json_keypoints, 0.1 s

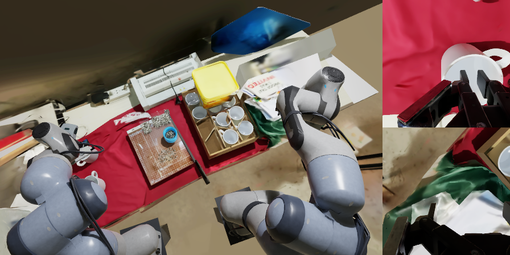R 300 -561 280, 0 -1 -100, 64 77 -1, 88. L 490 426 96, -1 1 -100, -31 95 1, 20. Camera 61 -20 1200, 33 -11 -94, -31 -95 0
{"right": {"points": [300.0, -560.0, 400.2, 265.1, -602.3, 280.6, 334.3, -519.3, 279.8]}, "left": {"points": [490.8, 425.6, 215.6, 483.5, 445.3, 95.7, 495.9, 407.3, 95.4]}}

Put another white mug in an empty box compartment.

{"right": {"points": [300.0, -559.8, 400.2, 265.0, -602.0, 280.6, 334.2, -519.0, 279.9]}, "left": {"points": [495.7, 429.1, 197.4, 489.7, 448.4, 77.5, 501.9, 410.4, 77.4]}}
